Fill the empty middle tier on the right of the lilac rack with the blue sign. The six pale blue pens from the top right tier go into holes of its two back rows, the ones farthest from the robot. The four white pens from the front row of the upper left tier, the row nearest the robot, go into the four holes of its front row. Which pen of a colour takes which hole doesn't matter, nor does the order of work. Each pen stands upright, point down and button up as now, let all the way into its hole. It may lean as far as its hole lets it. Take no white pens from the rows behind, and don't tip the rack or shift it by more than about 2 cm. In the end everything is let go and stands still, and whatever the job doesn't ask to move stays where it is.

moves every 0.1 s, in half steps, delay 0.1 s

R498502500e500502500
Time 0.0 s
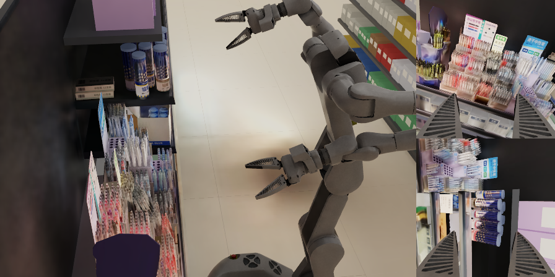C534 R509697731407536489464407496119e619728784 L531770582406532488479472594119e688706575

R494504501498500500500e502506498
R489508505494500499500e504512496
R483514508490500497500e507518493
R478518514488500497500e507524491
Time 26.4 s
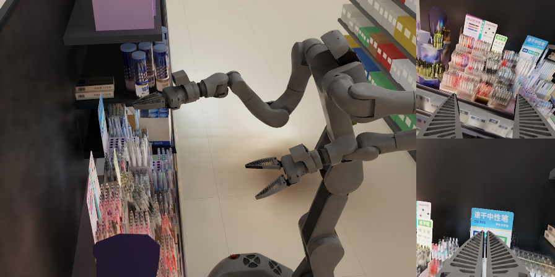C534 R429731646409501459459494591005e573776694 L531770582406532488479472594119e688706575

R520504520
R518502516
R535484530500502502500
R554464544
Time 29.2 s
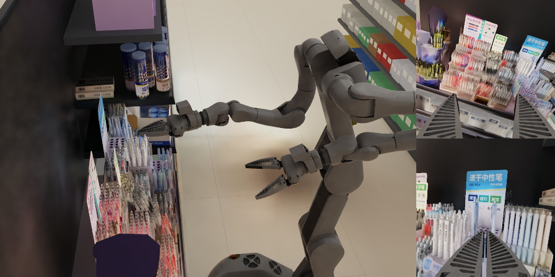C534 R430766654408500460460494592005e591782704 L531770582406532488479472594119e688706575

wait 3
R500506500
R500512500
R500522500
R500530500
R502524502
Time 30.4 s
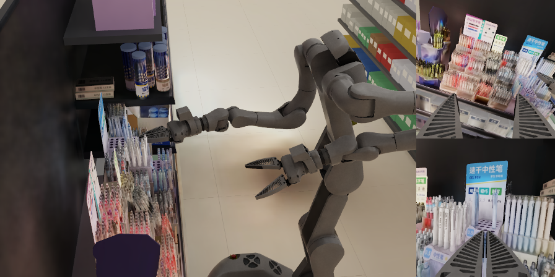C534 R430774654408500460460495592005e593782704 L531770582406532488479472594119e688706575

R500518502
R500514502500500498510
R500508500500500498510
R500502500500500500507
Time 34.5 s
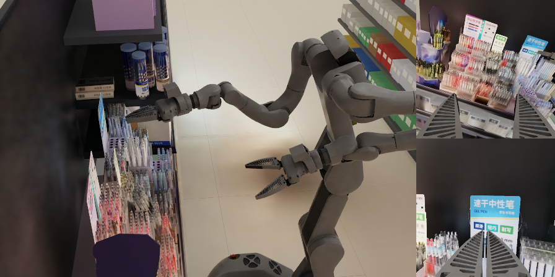C534 R421741641408504460460499592005e572775693 L531770582406532488479472594119e688706575

R524442501501500508500
R529466507501500506500
R529492513
R527504513502500502500
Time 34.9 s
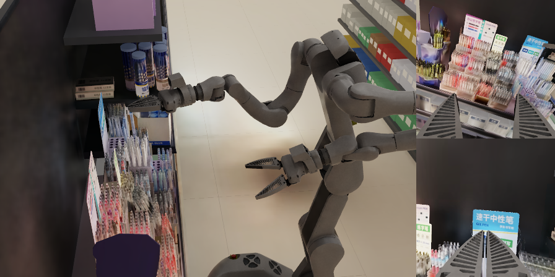C534 R425730641408500460460497592005e571774693 L531770582406532488479472594119e688706575

R529504511
R529504511
R527504511
R523504508500500502500
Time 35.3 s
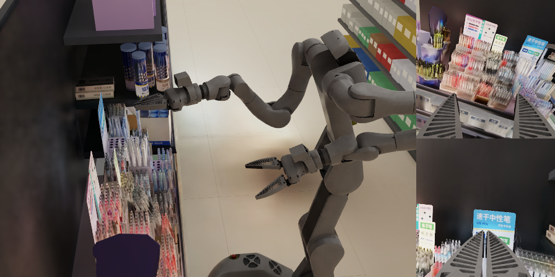C534 R431730644408499460460496592005e575777695 L531770582406532488479472594119e688706575

R519504508
R542484517502500504500
R566460527503500506500
R546476517
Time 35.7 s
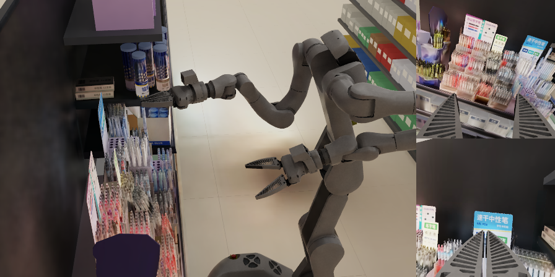C534 R437727647408497461461495592005e579778697 L531770582406532488479472594119e688706575

R516498504
R502506498
R502504498
R502504498
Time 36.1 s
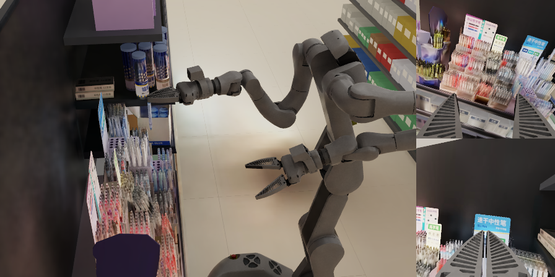C534 R441725648408496461461494592005e581779698 L531770582406532488479472594119e688706575

R502504498
R502504498
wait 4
R496508498e502500500
R486530495e512504505
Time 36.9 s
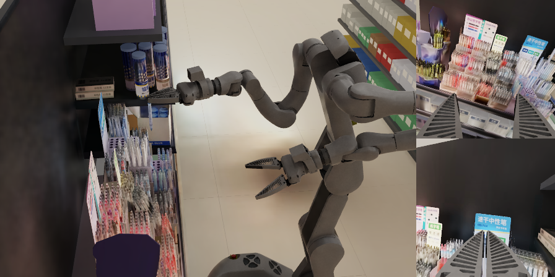C534 R441725648408496460461494592005e582780699 L531770582406532488479472594119e688706575

R475560491e523508508
R471588489e533510512
R473610491e541510516
R479624494e542510517
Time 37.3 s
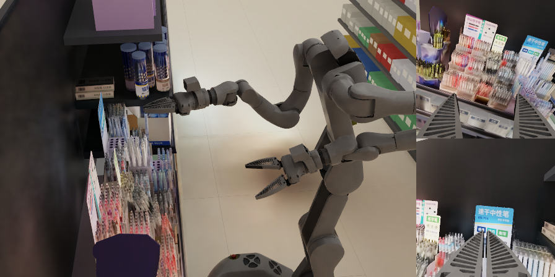C534 R437738646408496460460494592005e586781700 L531770582406532488479472594119e688706575

R488628499e542508517
R500618502e541506514
R506596505e533504512
R505562507e519502508
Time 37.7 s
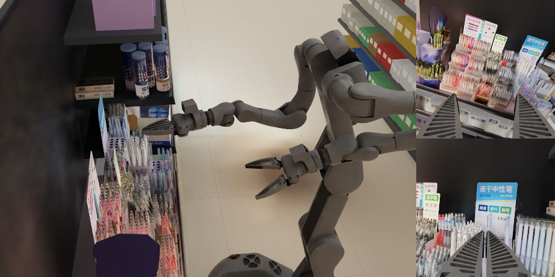C534 R435760645408496460460494592005e594782703 L531770582406532488479472594119e688706575

R501528506e508502505
R500508504
R498502504
R498502504
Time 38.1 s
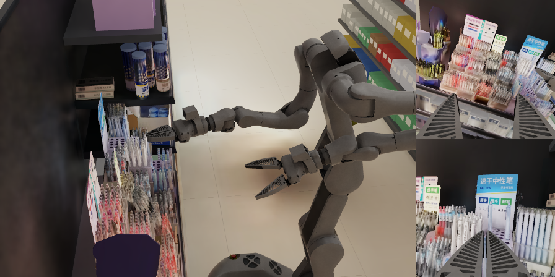C534 R436766645408496460460494592005e596783704 L531770582406532488479472594119e688706575

hold
hold
hold
hold
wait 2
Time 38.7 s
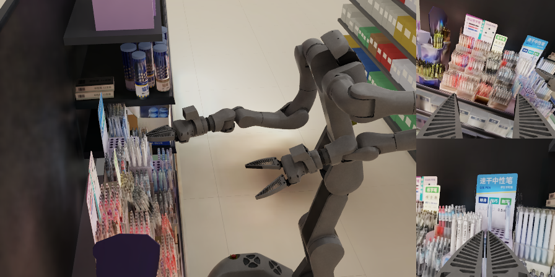C534 R436766646408496460460494592005e596783704 L531770582406532488479472594119e688706575

hold
R500506500498498502500
R500512502498498504500
R502524500
R502530498
R502524498
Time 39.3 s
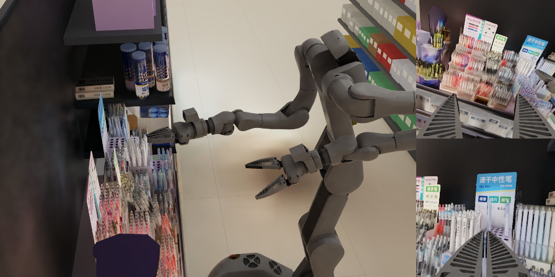C534 R436769646409494460460494591005e596783705 L531770582406532488479472594119e688706575

R500524498
R500526498498500498500
R500524498
R502518500
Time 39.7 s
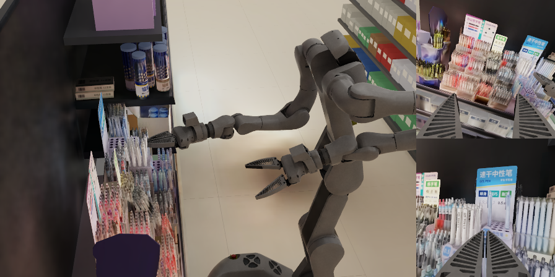C534 R436774646409495460460495591005e597783705 L531770582406532488479472594119e688706575

R502518500
R500514500498500498510
R500508500498500498510
R500500498500500500507
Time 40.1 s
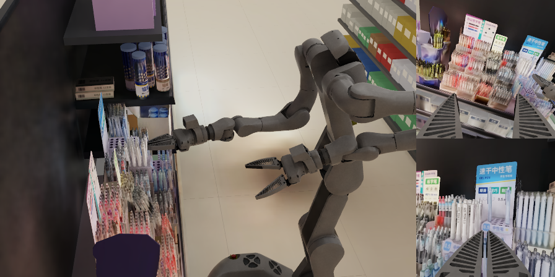C534 R436777646409495460460496591010e597783705 L531770582406532488479472594119e688706575

R502498498
R506490499
R508482499
R483454512502500496500
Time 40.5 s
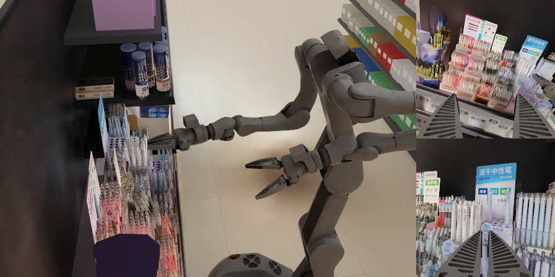C534 R436775646409495460460496591013e596783705 L531770582406532488479472594119e688706575

R459428526505500492500
R444404532503500490500
R443402530501500490500
R449410525
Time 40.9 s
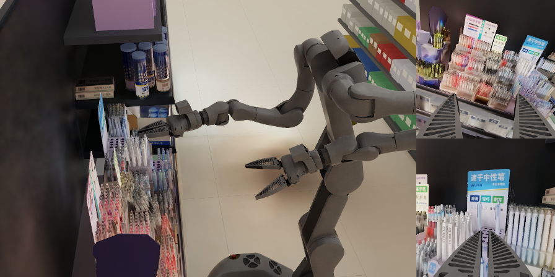C534 R428764652408502460460497592013e588782705 L531770582406532488479472594119e688706575

R456420519
R475452509
R492478501
R500496498
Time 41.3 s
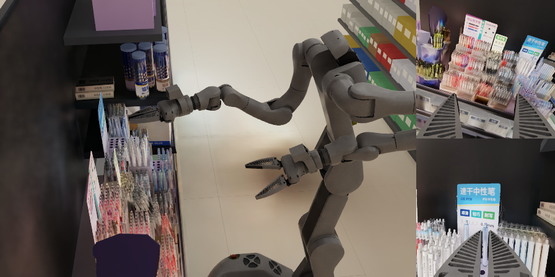C534 R421752656408503460460497592013e577779704 L531770582406532488479472594119e688706575

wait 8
R494476499
R490454497
R483462492
R477484490
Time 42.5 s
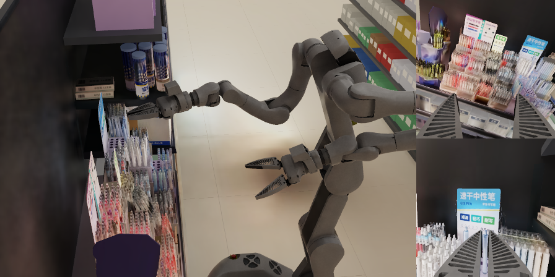C534 R420747655408503460460497592013e574778703 L531770582406532488479472594119e688706575

R477500490
R481500490
R487500491
R491502491
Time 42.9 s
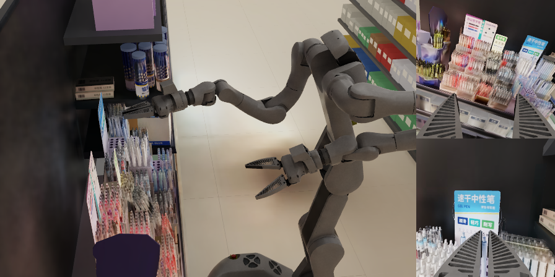C534 R416746654408503460460497592013e570777702 L531770582406532488479472594119e688706575

R495502491498500500493
R497502494498500500493
R498500496
hold
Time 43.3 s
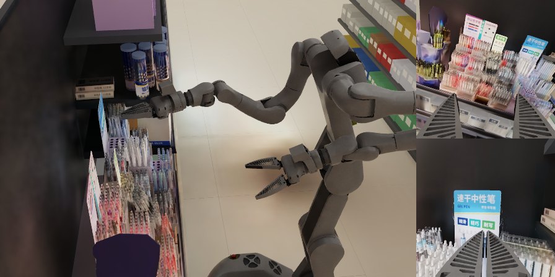C534 R415746653408503460460498592005e569776701 L531770582406532488479472594119e688706575

R500488498
R498478498
R498456496
R498440498
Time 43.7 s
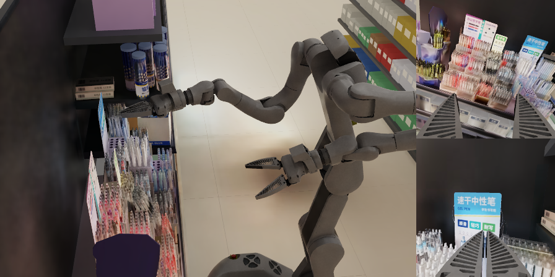C534 R415743653408503460460498592005e568775701 L531770582406532488479472594119e688706575

R512446499502500504500
R524460503501500506500
R530484503
R530500499
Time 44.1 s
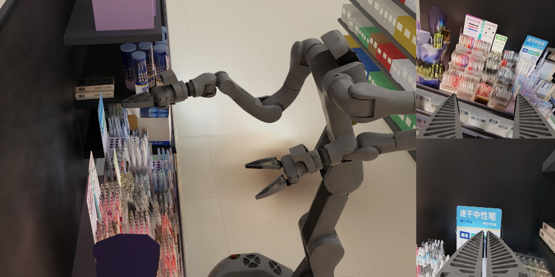C534 R418733653409501460460497591005e566775701 L531770582406532488479472594119e688706575

R530504499502500502500
R532504499
R532504499
R530504499
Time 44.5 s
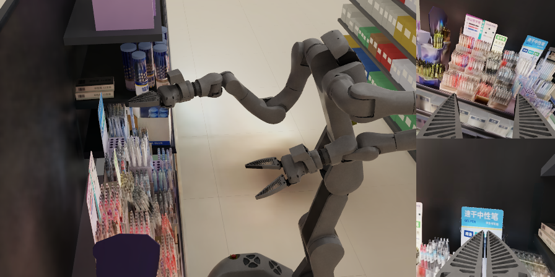C534 R424732653409499459459496591005e570777702 L531770582406532488479472594119e688706575

R530506499502500502500
R528506499
R518504500
R548478499500502502500
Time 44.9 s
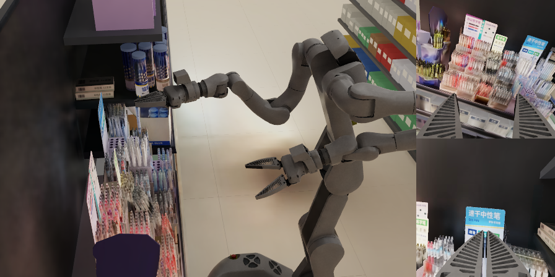C534 R429732653409499459459496591005e575778702 L531770582406532488479472594119e688706575

R583456499501502506500
R559470498
R518498502
R502508502
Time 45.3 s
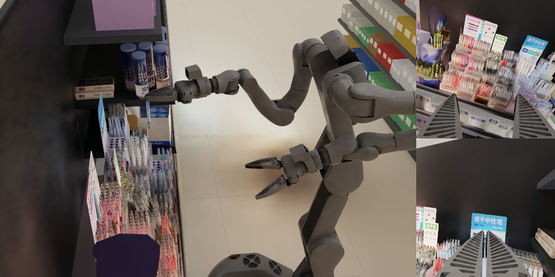C534 R439726652409496460460494591005e580780703 L531770582406532488479472594119e688706575

R500504500
hold
hold
hold
hold
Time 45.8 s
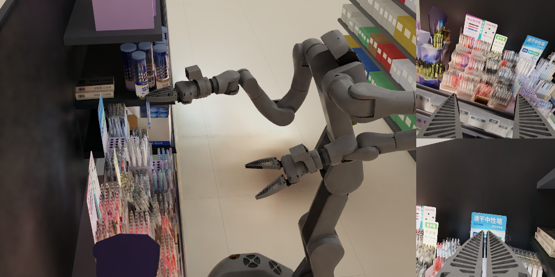C534 R439726652408496460460494591005e580780703 L531770582406532488479472594119e688706575

R498510500e504500500
R490530497e514504503
R481560492e525508509
R477588490e535510512
R479610492e543510515
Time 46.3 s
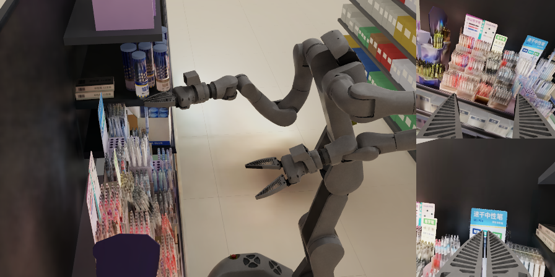C534 R437734652408496460460494592005e584781704 L531770582406532488479472594119e688706575

R487622493e547510515
R496624496e549508515
R506614499e545506513
R512594499e537504510
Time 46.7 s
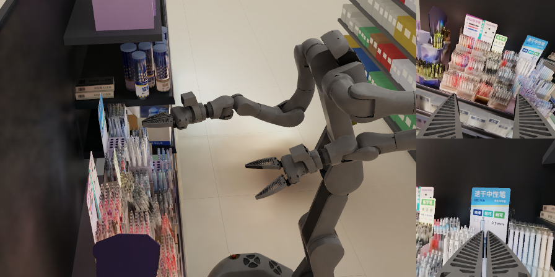C534 R434756650408496460460494592005e592783707 L531770582406532488479472594119e688706575

R510560501e523502507
R506528501e510500503
R502508500
hold
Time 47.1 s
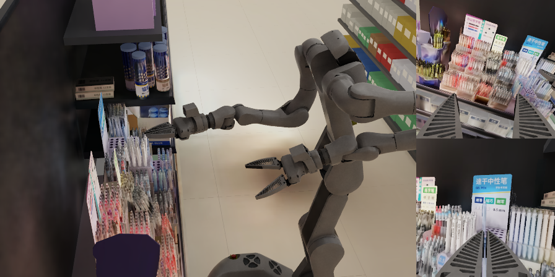C534 R436766650408496460460494592005e596783708 L531770582406532488479472594119e688706575

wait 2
R498504500
R496506498500500502500
R496506498
R498506500
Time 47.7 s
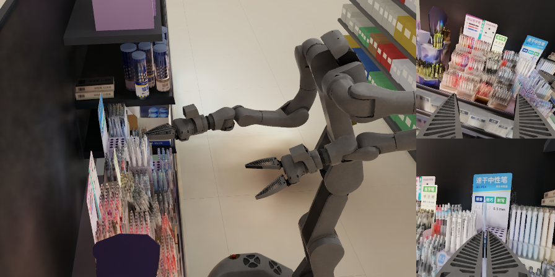C534 R436767650408496460460494592005e596783708 L531770582406532488479472594119e688706575

R498514500
R498524500
R500520500
R500522500498500500500
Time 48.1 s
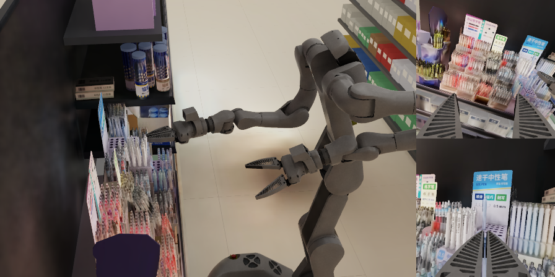C534 R435770650408495460460494592005e597783708 L531770582406532488479472594119e688706575

R500526500496500498500
R500524500
R500518500
R500518500
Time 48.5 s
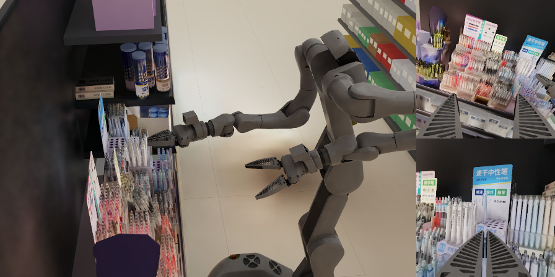C534 R435775650408496460460495592005e597783708 L531770582406532488479472594119e688706575

R500512500498500500509
R500506500498500500509
R500500500500500500507
R502496500
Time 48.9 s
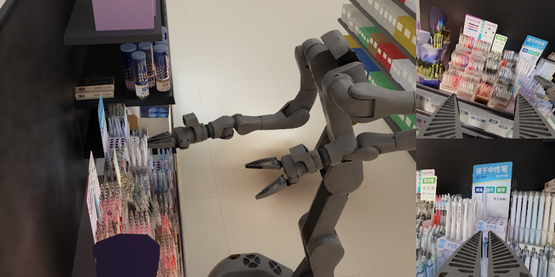C534 R435777650408496460460495592012e597783708 L531770582406532488479472594119e688706575

R504486500
R508480501
R485452494500500496500
R461428488503500492500
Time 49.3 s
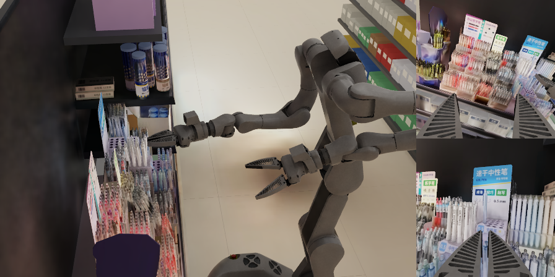C534 R436774650408497460460495592013e596783707 L531770582406532488479472594119e688706575

R446404476503500492500
R445400466501500492500
R454408463
R461416466
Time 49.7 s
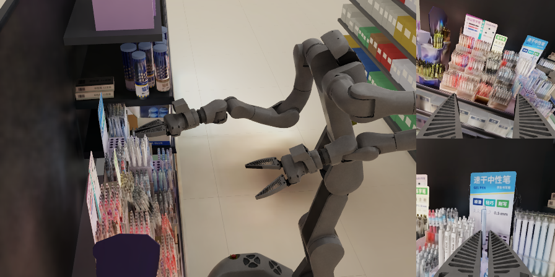C534 R426760645408504460460495592013e584781702 L531770582406532488479472594119e688706575

R478450480
R491480493
R498496498
hold
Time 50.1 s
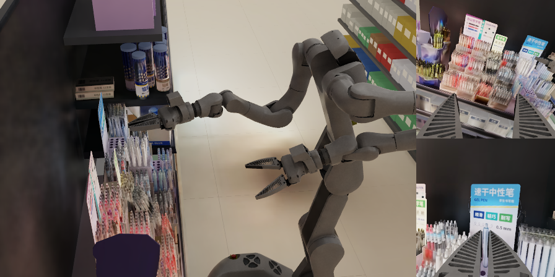C534 R423752642408503460460496592013e577778699 L531770582406532488479472594119e688706575

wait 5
R494478497
R488456497498500498500
R481460494
R474480495
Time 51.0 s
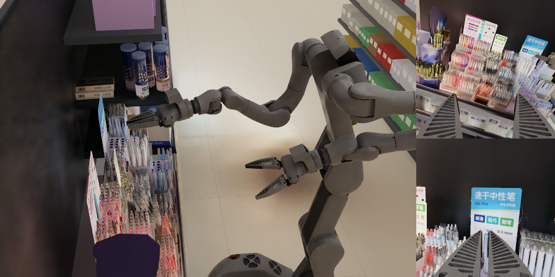C534 R421747641408504460460497591013e574777697 L531770582406532488479472594119e688706575

R476498497
R478498498
R482498500
R488498501
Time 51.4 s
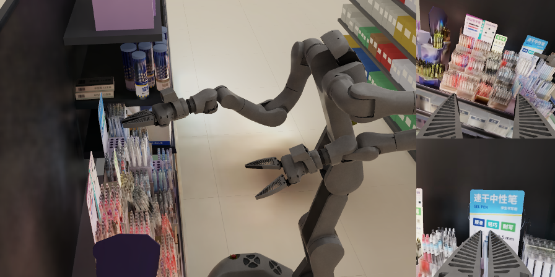C534 R418746639408504460460497591013e570775696 L531770582406532488479472594119e688706575

R492498503500500500493
R494500503500500500493
R496500504
R497500506
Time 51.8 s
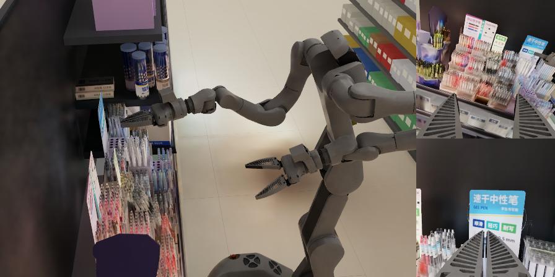C534 R416746639409504460460497591005e569775695 L531770582406532488479472594119e688706575

R498488504
R498476504
R498454502
R498440502
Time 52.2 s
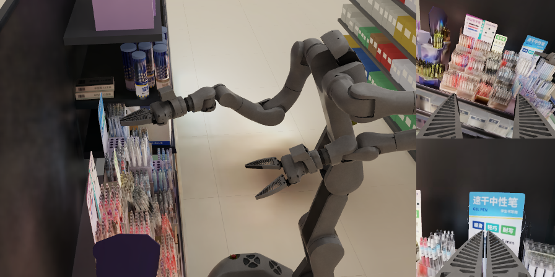C534 R416744639409504460460497591005e568774695 L531770582406532488479472594119e688706575

R510446503497500506500
R524458505497500508500
R529482511
R527496513
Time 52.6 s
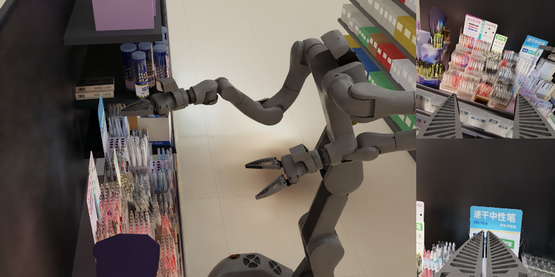C534 R419734639409501460460497591005e567773694 L531770582406532488479472594119e688706575

R526504517502500502500
R526502517
R526502519
R524502519
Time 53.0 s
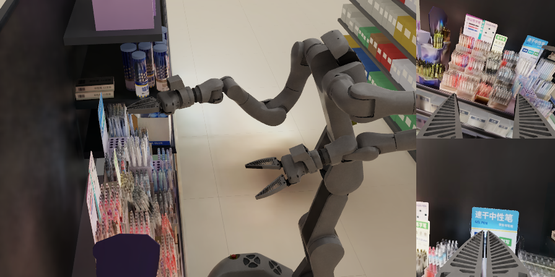C534 R424733642409499459459496591005e571776697 L531770582406532488479472594119e688706575

R524504521500502502500
R524502521
R524500523
R524500523
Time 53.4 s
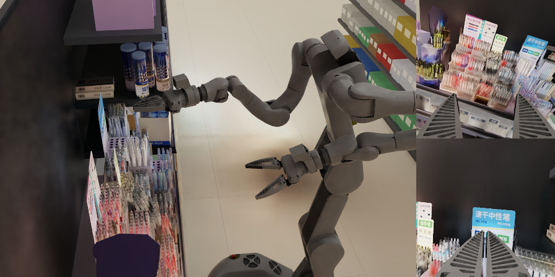C534 R429732645409498460460496591005e575778699 L531770582406532488479472594119e688706575

R533490526500500502500
R543478531500500504500
R547472531
R547472531500500504500
